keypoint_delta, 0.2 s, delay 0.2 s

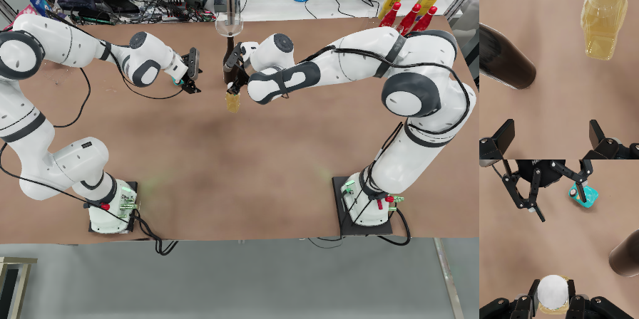R -34 943 696, -46 87 19, 38 0 92, 36. L -181 1006 773, 47 87 17, -3 21 -98, 88. Camera 1158, 0 93 37, 100 1 0

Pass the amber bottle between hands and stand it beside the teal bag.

R500500500514500533486500467 L530480506522465451553493442
